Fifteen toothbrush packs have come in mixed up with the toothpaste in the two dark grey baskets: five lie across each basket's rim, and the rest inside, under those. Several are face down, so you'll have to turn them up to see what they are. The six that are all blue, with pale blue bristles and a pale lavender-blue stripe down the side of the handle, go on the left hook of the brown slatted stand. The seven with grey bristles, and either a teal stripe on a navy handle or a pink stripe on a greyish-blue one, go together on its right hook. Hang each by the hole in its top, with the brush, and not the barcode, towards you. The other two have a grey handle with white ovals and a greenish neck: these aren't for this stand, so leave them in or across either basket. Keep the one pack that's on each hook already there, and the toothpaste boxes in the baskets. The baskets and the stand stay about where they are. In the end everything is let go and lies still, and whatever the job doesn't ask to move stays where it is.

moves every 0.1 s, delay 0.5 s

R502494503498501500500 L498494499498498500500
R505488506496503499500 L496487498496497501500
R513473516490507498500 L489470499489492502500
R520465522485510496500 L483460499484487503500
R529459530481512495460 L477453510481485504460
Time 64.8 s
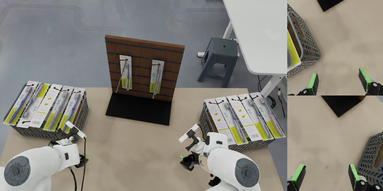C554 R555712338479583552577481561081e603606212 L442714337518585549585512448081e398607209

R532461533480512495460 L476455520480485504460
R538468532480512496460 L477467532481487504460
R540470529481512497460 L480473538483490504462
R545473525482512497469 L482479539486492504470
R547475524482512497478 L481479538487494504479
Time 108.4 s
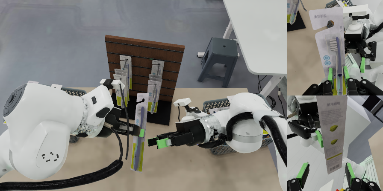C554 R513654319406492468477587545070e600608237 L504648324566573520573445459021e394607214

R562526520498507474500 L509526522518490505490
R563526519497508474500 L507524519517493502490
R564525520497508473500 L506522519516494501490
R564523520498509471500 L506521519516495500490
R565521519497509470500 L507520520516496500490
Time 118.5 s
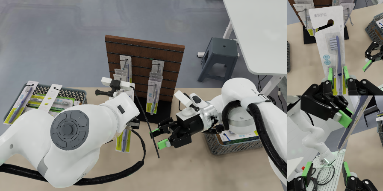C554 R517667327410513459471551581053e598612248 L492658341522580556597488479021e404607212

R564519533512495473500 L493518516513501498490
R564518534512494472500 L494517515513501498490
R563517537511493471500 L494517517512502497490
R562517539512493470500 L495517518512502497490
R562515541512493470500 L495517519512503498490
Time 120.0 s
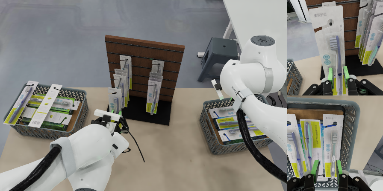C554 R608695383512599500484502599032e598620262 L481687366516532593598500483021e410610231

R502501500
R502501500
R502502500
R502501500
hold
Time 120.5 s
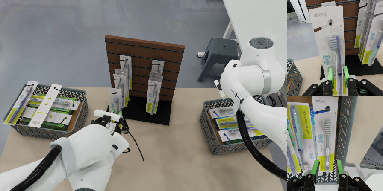C554 R613697387517598503483500599032e598622264 L481687366517532593598500482021e410610231

hold
hold
hold
hold
hold
hold
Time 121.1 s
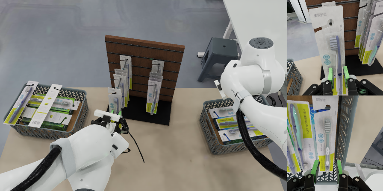C554 R614697387518598503483500599032e598621264 L481687366517532593598500482021e410610231

R500497496 L500501501
R501493491 L500502502500501500490
R503487476 L500503503500502500490
R505484465 L500503504
R506490454 L501502507
R507498451 L502502508
R507510458 L503504509
R505515468500500500500 L503505510
R503514482 L503504511
R502510489 L503504512
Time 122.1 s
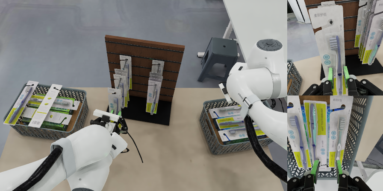C554 R616692377518598502483501599033e600616256 L480688367518532593598500481021e410610232

R501502495 L503503515
R500500497 L504502519501501499490
L505501524502501499490
L506502527503500499490
L507502528504500499490
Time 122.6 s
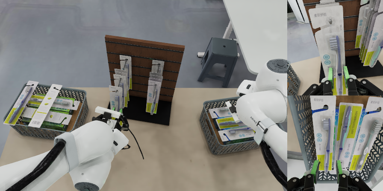C554 R619696361518598502483501599033e603609240 L481690371518532593598500481021e410611236

L508502527504500499490
L506501522503500499519
L505500518502500500519
L503499509501500500520
L501500504501500500513
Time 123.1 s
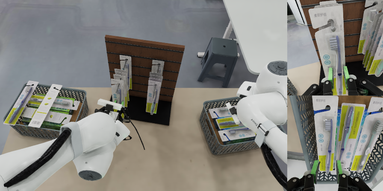C554 R619696360518598502483501599033e603609239 L483690381519529594598499480021e411615245

L499501493
L497501486
L493499479500499500500
L491498477499498501500
L480500483496493505500
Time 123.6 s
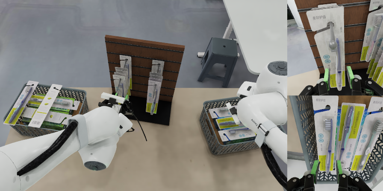C554 R619696360518598502483501599033e603609239 L485691390519525595598499480038e412618252

L472501490494489508500
L459500496489485511500
L451500497486483513500
L444498501482482513495
L443498503481483512495
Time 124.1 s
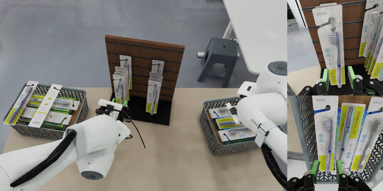C554 R619696360518598502483501599033e603609239 L482691381517526595598501482040e411615245

L439499509477485510500
L437497514475486509500
L437495518472489505500
L439495520471491502500
L439495518470497497500
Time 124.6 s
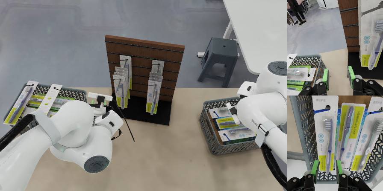C554 R619696360518598502483501599033e603609239 L458690379484547587598519507037e409612238

L438495516470500493500
L438497511471504488500
L438499508472506487500
L443502504477509485500
L445503503480510484500
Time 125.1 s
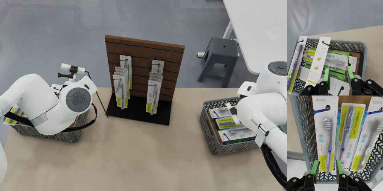C554 R619696360518598502483501599033e603609239 L423688386463577552593534515035e405614244

L456505501486508487500
L465505501490507490500
L482505501495505494500
L488504500497502496500
L496503501
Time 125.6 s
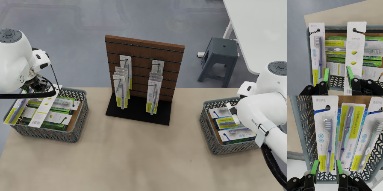C554 R619696360518598502483501599033e603609239 L390687388485598512599516494035e396622259

L501502501
hold
hold
hold
hold
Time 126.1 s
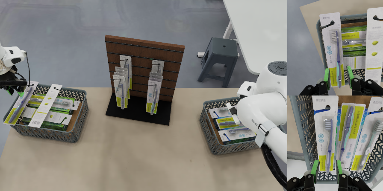C554 R619696360518598502483501599033e603609239 L375689388498600500599502485035e389630268

hold
hold
hold
hold
hold
R500507500
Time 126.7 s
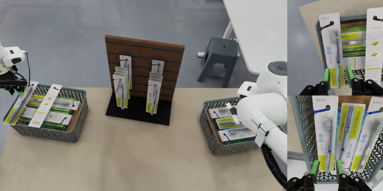C554 R619696360518598502483501599033e603609239 L375690388499600500599501485035e388631269

R501513499501500501500
R501521499
R501523500
R499522501
R500520502
R500515501
R500511501
R500505501500500500467
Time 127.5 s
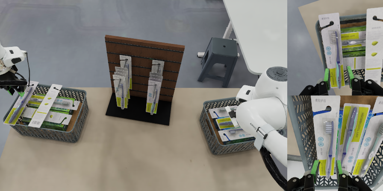C554 R620702359517599503483500599033e604609239 L375690388499600500599501485035e388631269

R500502501500500500467
R500500501500500500469
R500500501500500500478
R500492501500500500479
R500485501500500500479
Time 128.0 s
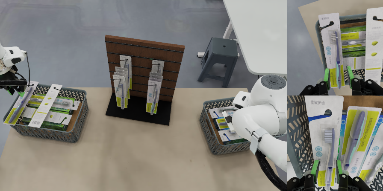C554 R619710359517598503483500599031e603609241 L375690388499600500599501484035e388631269

R499475499
R498471498
R488474497503504499490
R478479495505509499490
R459482492509514498490
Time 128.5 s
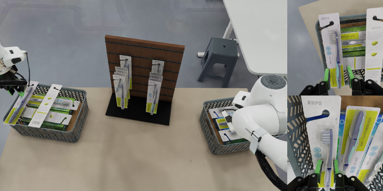C554 R619709359517598503483499599021e603609241 L375690388499600500599501484035e388631269

R448479492512518498490
R437481493516520497490
R435486494516521498490
R435493498517519498490
R435495500517518498490
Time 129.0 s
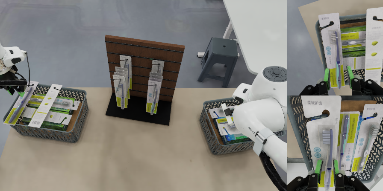C554 R612696358518598508493494600021e603608235 L375690388499600500599501484035e388631269

R433500501518516500490
R433504502519515501490
R434505501520515503490
R433504498521515505490
R432496495523514509490
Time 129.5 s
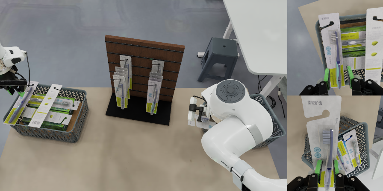C554 R579688355526593527527466590021e601606226 L375690388499600500599501484035e388631269

R434491493525513511490
R435487495526513515490
R435487498526513519490
R437490507526513523490
R439494512525512524490
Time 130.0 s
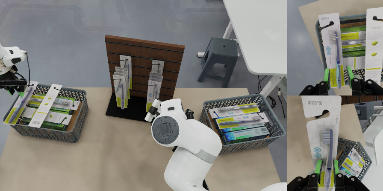C554 R543689353530581551554442561021e594607228 L375690388499600500599501484035e388631269

R442499520524512526490
R444502523524513527490
R454506526521512524490
R460508525518511521490
R473507522513508516490
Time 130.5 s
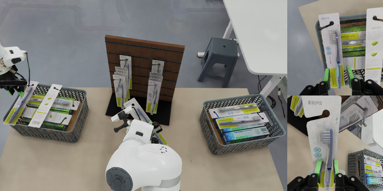C554 R509683350520560577584449517021e586610232 L375690388499600500599501484035e388631269

R481505520510506511490
R492504516505504506490
R498504514
R501502508
R500500503
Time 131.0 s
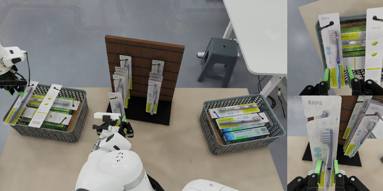C554 R484686360516538591599491486021e571618245 L375690388499600500599501484035e388631269

hold
hold
hold
hold
R501500502
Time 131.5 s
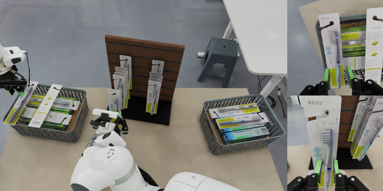C554 R480688366517533593598500482021e566624250 L375690388499600500599501484035e388631269

R502500503
R502501503500499501490
R501501503
R501501504
R501501505
R500502506
R501504508
R501504508 L500506500
R501504508 L500512500
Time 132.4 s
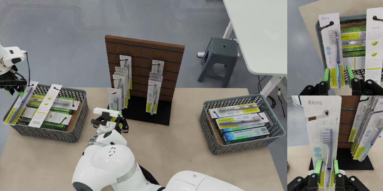C554 R481688368517533593598501482021e566624250 L375690388499600500599501484035e388631269

R501503510 L499522500
R502503512 L499526499501500499500
R503502518502499500490 L499523499
R504502521503499500490 L500517498
R504502524504499500490 L501511499
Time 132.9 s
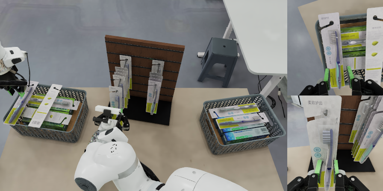C554 R481689371517533593598501482021e565625252 L375691388499600500599501484035e388631269

R504501525504500499490 L501509499
R502500520504500500519 L500504499500500500465
R501501515503500500519 L500501499500500500465
R500500506502499500519 L500499500500500500467
R500500502501500500512 L500499500500500500477
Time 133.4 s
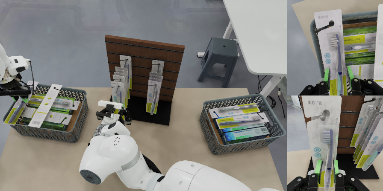C554 R483690379516530594599501483021e564628255 L375702388500600500599500484035e388630268

R498500492 L500492500500500500479
R497500484 L500485499500500500479
R499500476499501501500 L506479496501499501479
R502500474498502502500 L513478493
R518504476494506504500 L531476487504496504490
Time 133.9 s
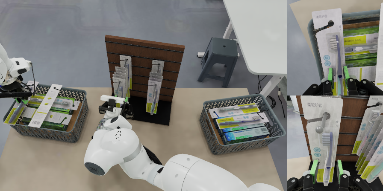C554 R484691387516525595599501483038e563631258 L375704388500600500599500484021e388630268

R530507477490510506500 L543474484506494506490
R549509477485514509500 L556473483510494509490
R560510475482516512500 L560475485512493509490
R570511479481517513495 L563480489515493509490
R570511483481516514495 L564483489516493509490
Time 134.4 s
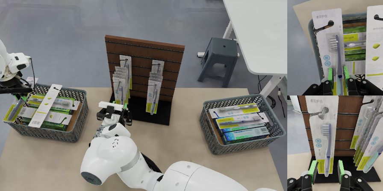C554 R484691378518528594598502481040e565627254 L379695386498600502599502486021e390627264

R571509490481515514500 L564487487520494508490
R571507494482514515500 L563490484522495507490
R571503498483515515500 L562495476523497505490
R570502499484515515500 L560497471523499504490
R568499502484515515500 L557499465523501501490
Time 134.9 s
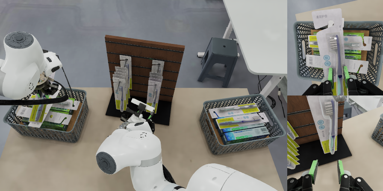C554 R513696368534557575587510453036e577617247 L410681381482596521598518500021e402616248

R568497502485515516500 L555501461522502500490
R568495502485515517500 L553502460521504499490
R567494501486515518500 L555502461520506498490
R567493500487515519500 L557504464519508496490
R566494501488515520500 L558505467518509495490
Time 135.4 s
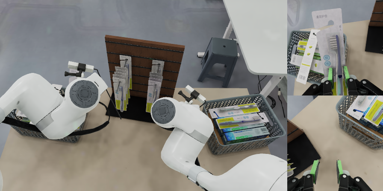C554 R551698368533584542566511426034e590611243 L445676371471579554596526514021e408610232

R564497500489515520500 L562508476517512493490
R562498500491514520500 L565511483517514492490
R550500500493510516500 L562515500514515491490
R541502500495507513500 L559517510511515491490
R522504500497504507500 L543514521507513492490
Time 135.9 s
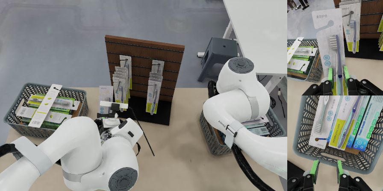C554 R588695369511599512538506408034e599611245 L476677352481554582598517511021e410608220

R515504500499502504500 L532513522505510494490
R505501499 L515507518502505497490
L508505513
L501501506
hold
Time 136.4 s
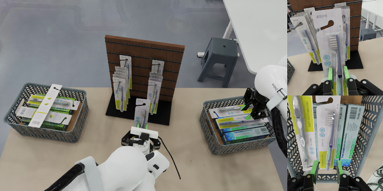C554 R616696370484599498518501402034e608615254 L508683349509533594599503489021e416610229

hold
hold
L500502502500502500490
L500503504
L500504506
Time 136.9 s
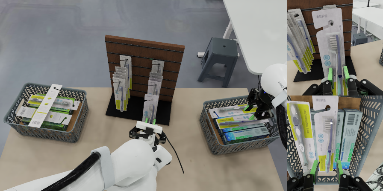C554 R619696370482598497517500401034e609615255 L515686357517529594598500483021e419614239

L501503506500501499490
L502502506
L501503507
L502504508
L503505508
R500507501 L502504510
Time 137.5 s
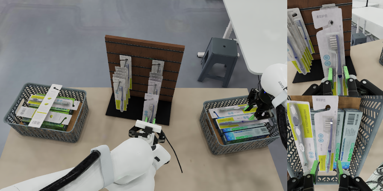C554 R619696370482598497517500401034e609615255 L515687358518529594598500481021e419614240

R500514501 L502503511
R500522502 L503502515503500500490
R500523501 L504502518505500499490
R500521500 L506503522508500498490
R500519500 L507503523509500498490
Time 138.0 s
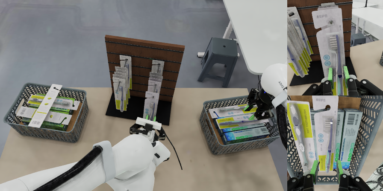C554 R619696370482598497517500401034e609616255 L515688361519529594598499480021e419616243

R500515501 L506503524509500498490
R499511501 L506503523509500498490
R500505501500500499465 L504501519507500498519
R500501501500500499465 L504502513505500498519
R501500501500500499468 L502500506502501499519
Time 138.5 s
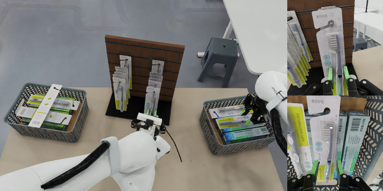C554 R619706370482598497517500401034e609616257 L517689370519521596598500480021e422619250

R501500500500500500477 L501499502501501500512
R501493500500500500479 L498500492
R500485500500500500479 L496500484
R499475499500500499479 L493500478499499500500
R498471498 L490500478498498501500
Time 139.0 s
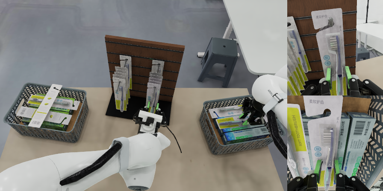C554 R618710370482598497517500401022e609617258 L519690380520508598598500480032e425625257

R487475497501497494490 L479502487493495504500
R476480496502494489490 L468503495489493507500
R456480493506491482490 L451502502482489510500
R447476490509488478490 L440503503477487512500
R440477485512486476490 L433503502474487512500
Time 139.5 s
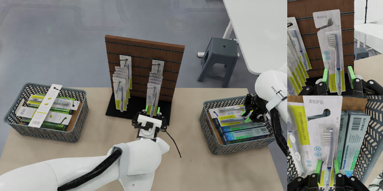C554 R618703370483598497517500401021e608616256 L518690374520509598598500480040e424622253

R438481484514485476490 L431502503474488511500
R438488482516484478490 L429501503474489510522
R437489480517483478490 L430499503474490509522
R438492478518483479490 L431496502474492507520
R436494477519482479490 L431495502473492506512
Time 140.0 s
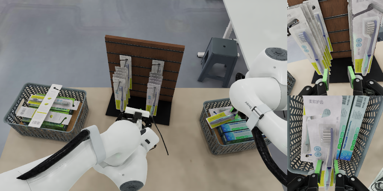C554 R599690367509599507534503406021e602611244 L495692372500538593599512496040e417616245

R436498479520481480490 L433494502472495502500
R435499481521480481490 L434494500470497499500
R433502491520478482490 L433496499471501494500
R432503499519476483490 L433497498471502491500
R439506513516477486490 L438500497474504488500
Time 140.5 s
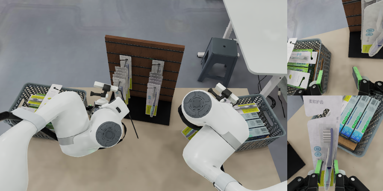C554 R565683356538582543565510425021e597606226 L457691374476573564596527505061e410612238

R447508521514479490490 L442501497476506487500
R463506526510484494490 L454502498482506489500
R473507524507488496490 L461501498486505491500
R488505519503494498490 L478501499492503494500
R496505515 L486502499495502496500
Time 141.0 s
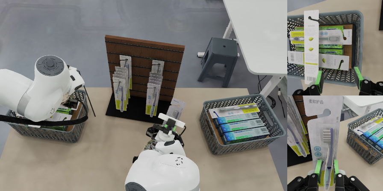C554 R530684349533547582592504461021e592607223 L420689372482596519598519494062e404613243

R500502507 L495502500
R498500502
R498499499
hold
hold
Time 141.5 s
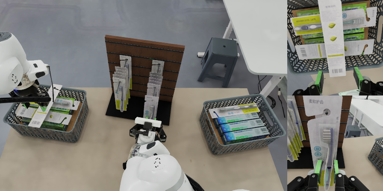C554 R515687359518533593598499481021e586610234 L399690370499600495599500483062e397618253

hold
hold
hold
hold
R501501500
R501502501
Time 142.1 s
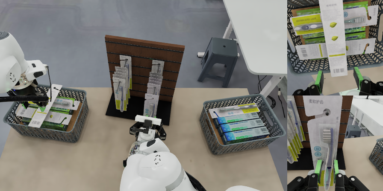C554 R515687360518533593598500481021e586610236 L399690370500600493598499483062e396619254

R501502502
R500503503
R500503505
R500504507
R500503508 L501506499
R500504508 L501511499501500501500
R501505509 L501521500
R501505510 L500526500
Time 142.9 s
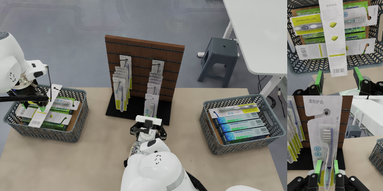C554 R515688361517533593598499482021e586610236 L399690370500600493598499483062e396619254

R501504513 L499524499
R501502515501501500490 L499519500
R503502520503501500490 L499512500
R504503524505500499490 L499509500
R503503521505500499519 L500504500501499501460
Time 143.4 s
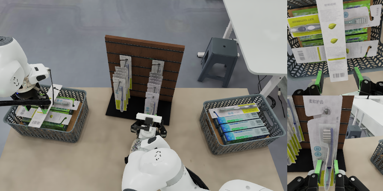C554 R516690364518533593598499482021e585611239 L399696370499600494598499482062e396619254

R502501516504500500519 L500501500501499501460
R500499507502500500519 L500500500500500501460
R500500503501500500513 L499500499500500500460
R498501493 L499494499500500500460
R496501486 L500487499500500500460
